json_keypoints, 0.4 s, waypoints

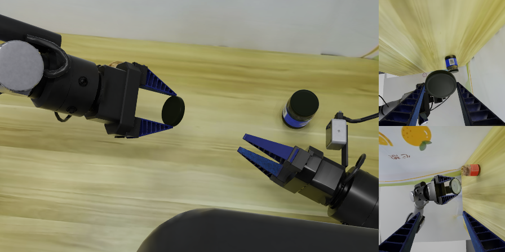R 320 -47 188, 43 91 0, 0 0 -100, 77. L 379 90 144, 10 -74 -66, 99 1 14, 57. Camera 123 22 884, 30 4 -95, 12 -99 0
{"right": {"points": [269.2, -156.1, 187.5, 320.3, -47.7, 236.5, 320.1, -47.2, 139.4]}, "left": {"points": [366.4, 179.1, 223.7, 416.6, 90.4, 149.7, 340.6, 89.6, 138.8]}}

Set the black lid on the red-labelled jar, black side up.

{"right": {"points": [268.9, -157.3, 187.3, 319.9, -48.9, 236.6, 319.8, -48.4, 138.9]}, "left": {"points": [433.1, 171.1, 245.2, 465.5, 135.1, 131.2, 405.1, 147.5, 126.8]}}
